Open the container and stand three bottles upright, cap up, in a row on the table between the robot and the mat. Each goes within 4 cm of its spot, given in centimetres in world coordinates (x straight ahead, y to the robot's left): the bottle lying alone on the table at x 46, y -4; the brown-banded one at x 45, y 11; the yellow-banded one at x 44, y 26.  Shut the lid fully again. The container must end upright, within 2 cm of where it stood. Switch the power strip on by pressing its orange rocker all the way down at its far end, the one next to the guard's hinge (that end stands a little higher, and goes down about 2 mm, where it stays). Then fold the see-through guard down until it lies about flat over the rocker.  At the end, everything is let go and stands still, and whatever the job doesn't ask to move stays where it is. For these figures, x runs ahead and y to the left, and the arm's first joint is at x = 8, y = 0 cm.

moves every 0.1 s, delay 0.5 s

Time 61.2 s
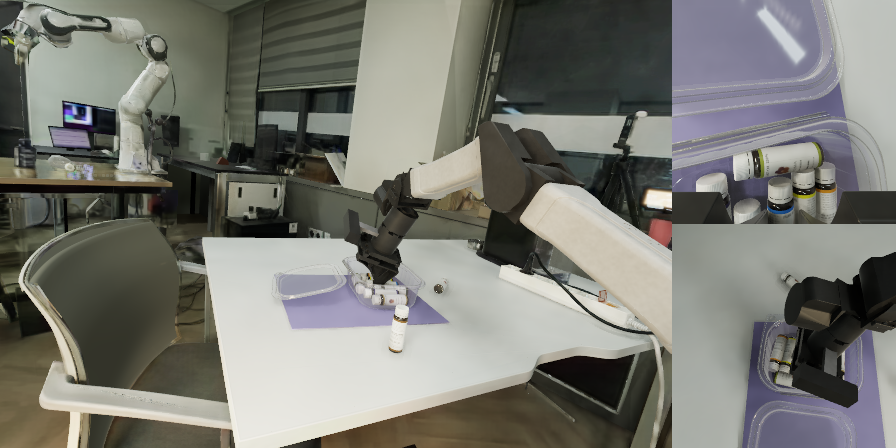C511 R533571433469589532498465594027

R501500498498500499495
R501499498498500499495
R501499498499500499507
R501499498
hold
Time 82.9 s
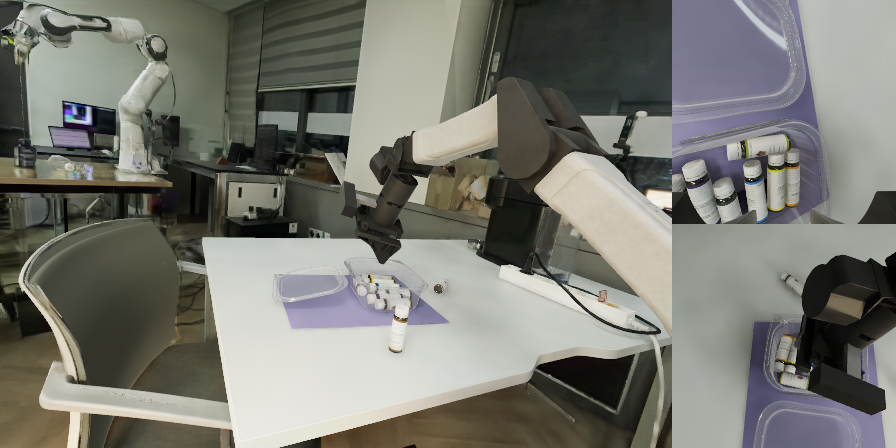C511 R531554430475589539496458591046

R505528501496501497500
R505527500496501497500
R505521499497501498500
R505511498
R504501500
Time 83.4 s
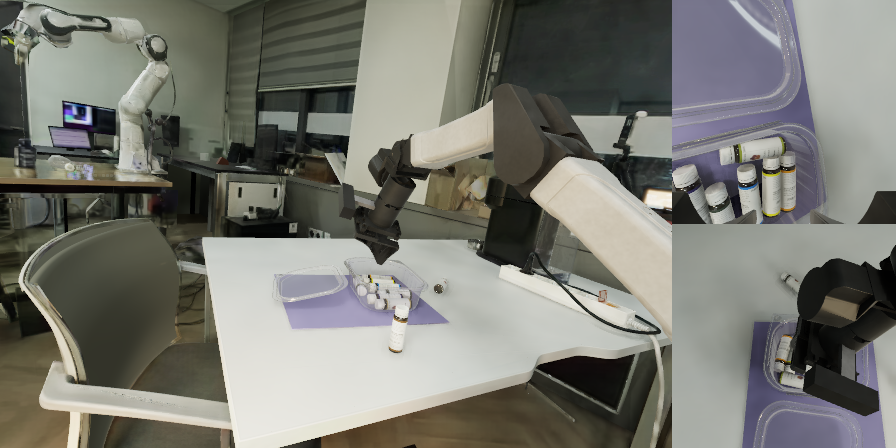C511 R530554431475588541497457590046

R502500499
hold
hold
hold
hold
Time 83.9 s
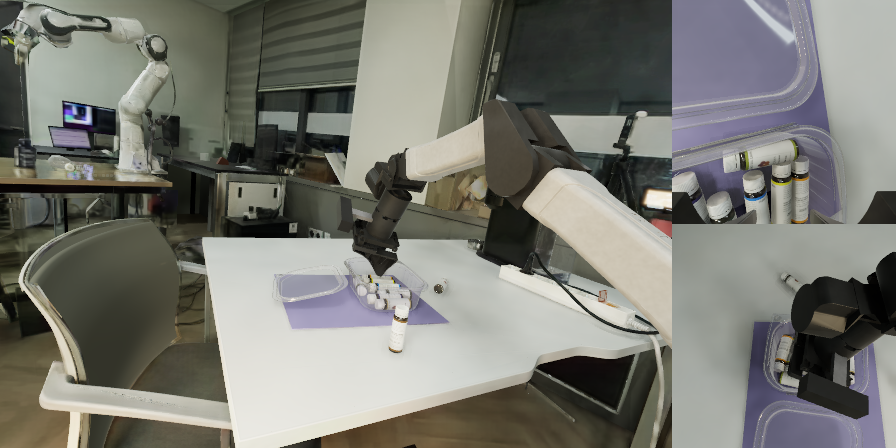C511 R531561431478590538497460592046

hold
R499498499
R499497500
R499496500
R499496500
R499499502501500500480
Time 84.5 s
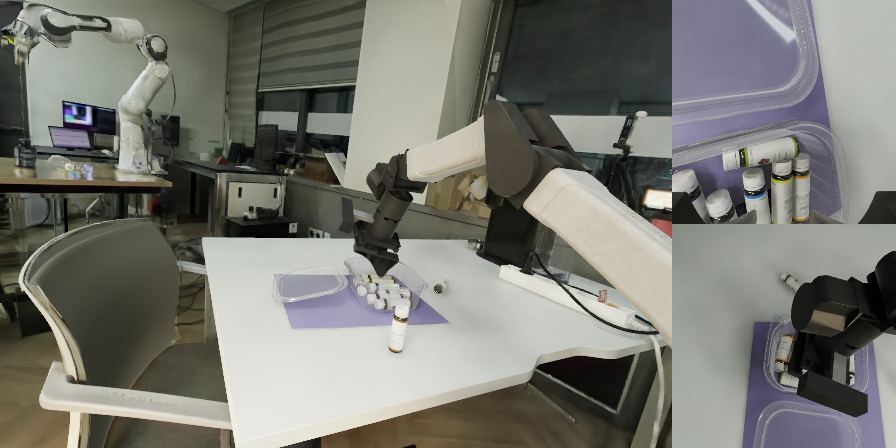C511 R532562431478590538497461592046

R499502503501500500480
R500506505501500500492
R500510506501500500509
R501513506
R501516507
R502519507
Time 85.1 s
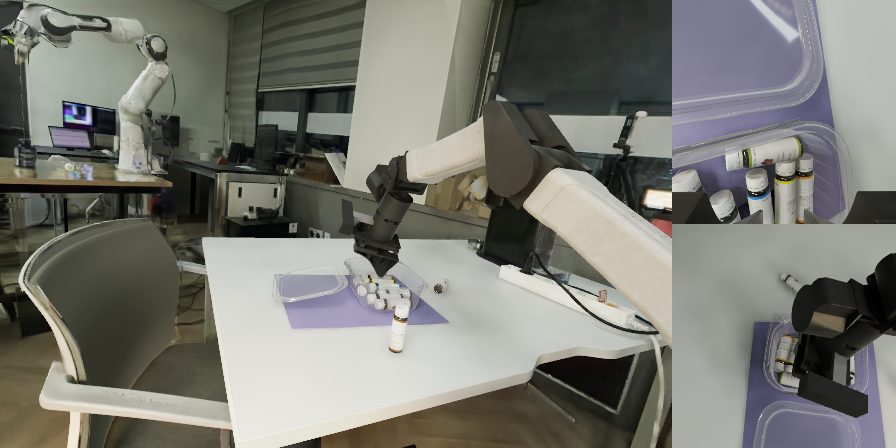C511 R532563431478590538497461592026

R502520507
R502518509
R502514511
R502510509
R503509505
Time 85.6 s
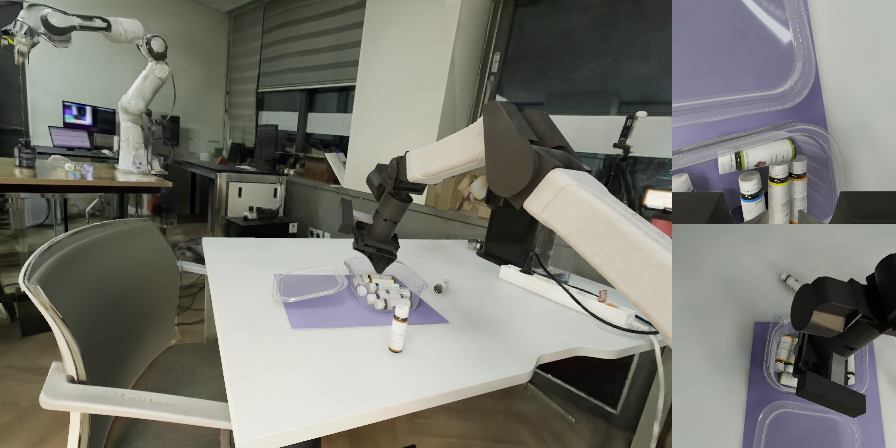C511 R532563432478589539497459591025

R504509502
R503509502
R504509502
R504509500
R504508497497500499500
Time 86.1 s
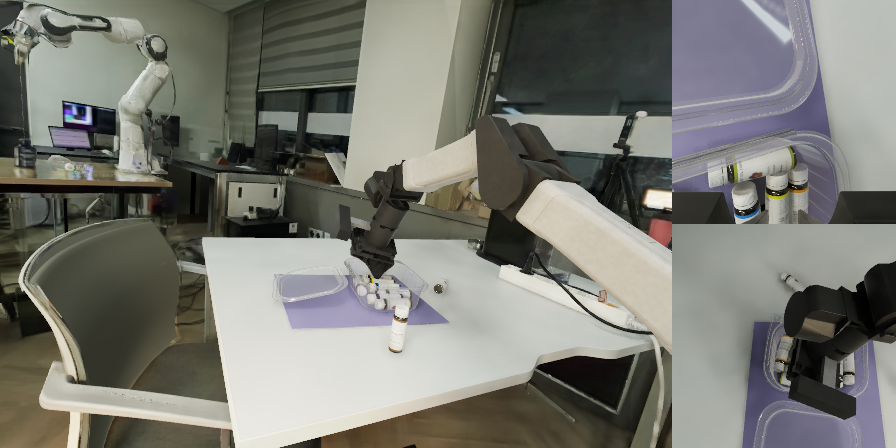C511 R531566435477589540497459591025

R502505497
R500501498
R499499499
R499499499
R498499499
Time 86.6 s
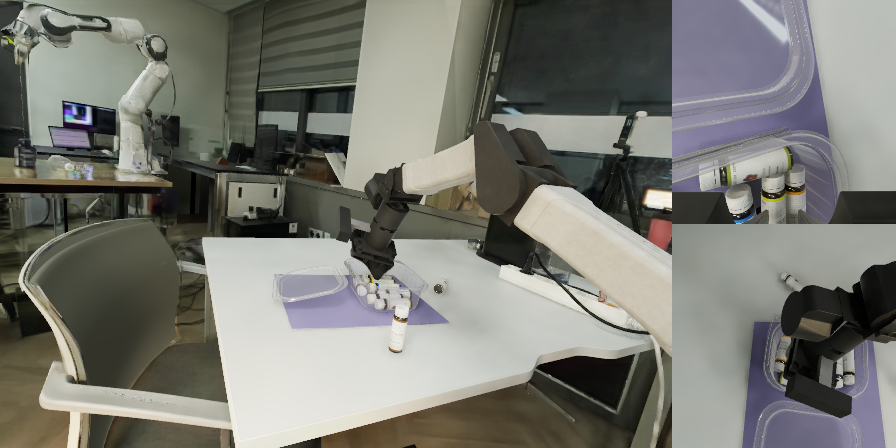C511 R532568436478589540498459591025

hold
hold
hold
R500505498499500500500
R500510497498500499500
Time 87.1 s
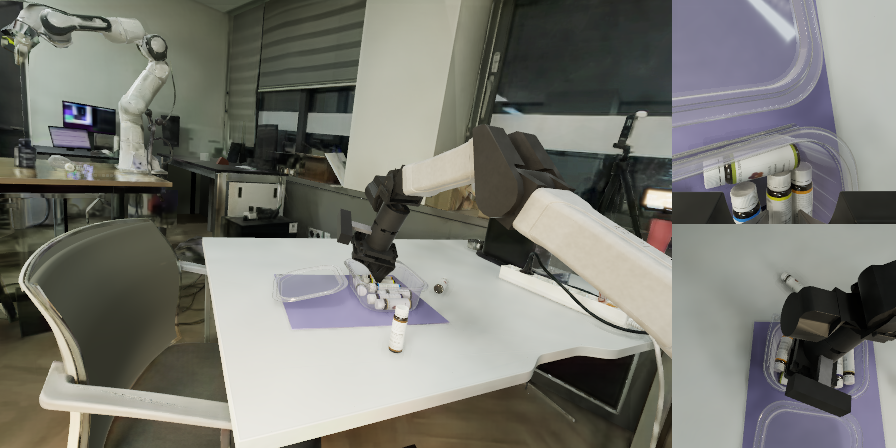C511 R533569435478590538498460592025

R501513496
R501516496
R501518495497500499500
R501520494496500499500
R501520495497500499500
R501516495497500499500
R501512496
R501510497
R500508497
R500507498499500500500
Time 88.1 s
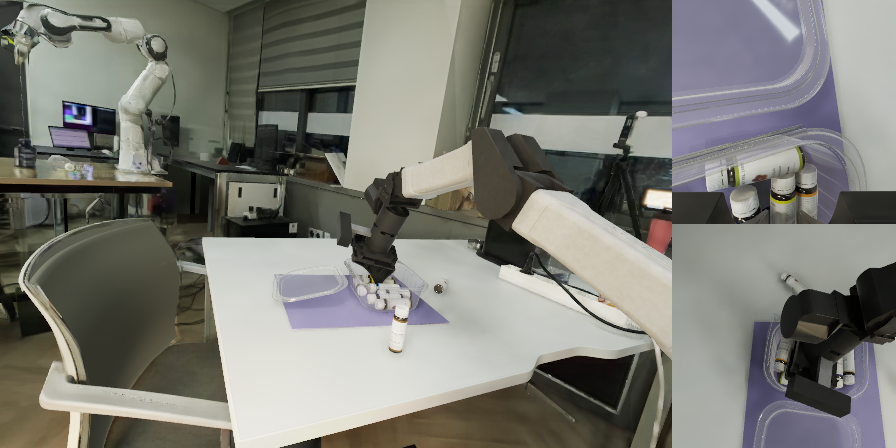C511 R533570435479590538498461592025

R499506498500500500500
R499505498501500501500
R498505498502500501500
R498503498
R498501498
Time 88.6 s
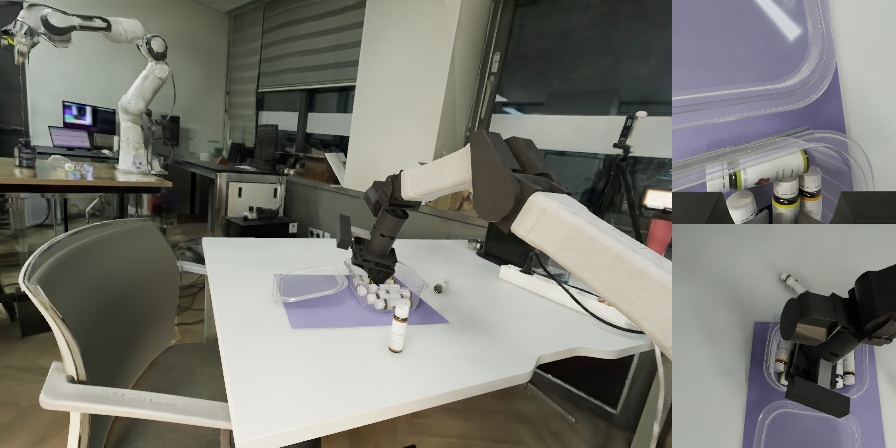C511 R533572435479591537497462592026

R498501498
R498501498
R499501498
hold
hold
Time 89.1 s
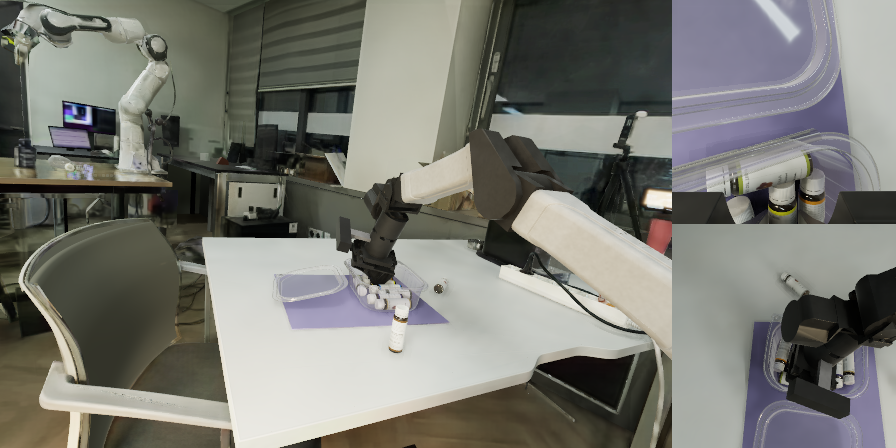C511 R533573435479590538497461592025

hold
hold
R500501499499501500495
R501501499499501500495
R501500499500501500494
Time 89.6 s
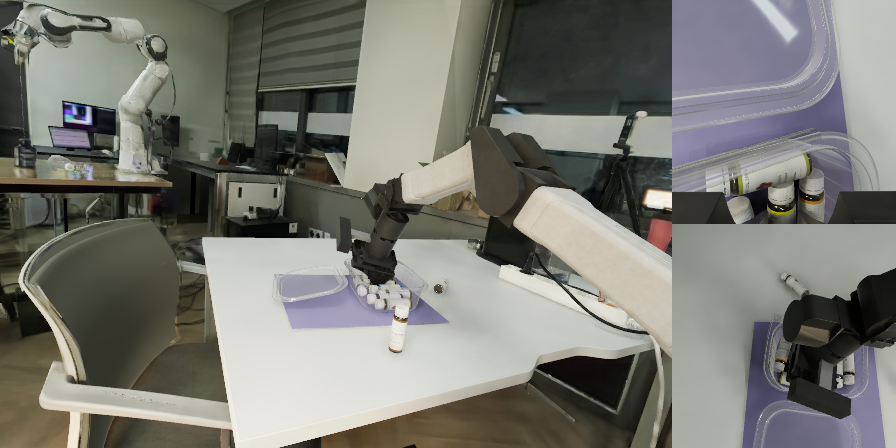C511 R533573435478590539497460591025

R501500499500500500494
R500500499500500500495
R500500499500500500495
R500500499500500500507
hold
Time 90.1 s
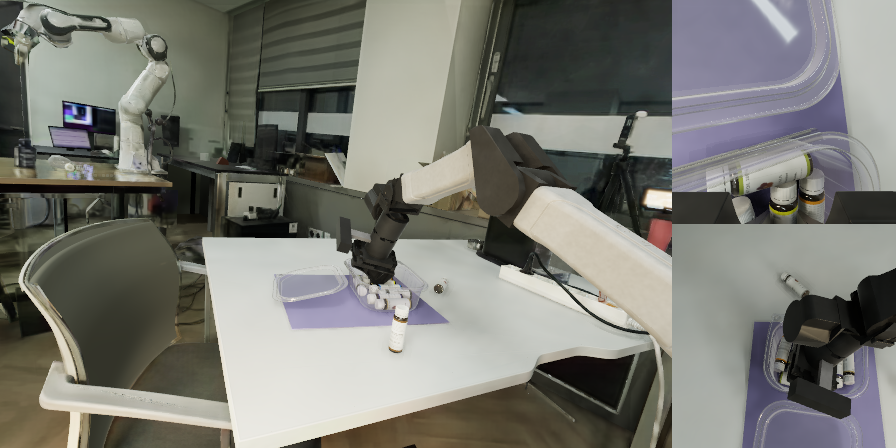C511 R533573435478590539497460591022

hold
hold
R499487502502500501505
R498474505504500502500
R497464506505500502500
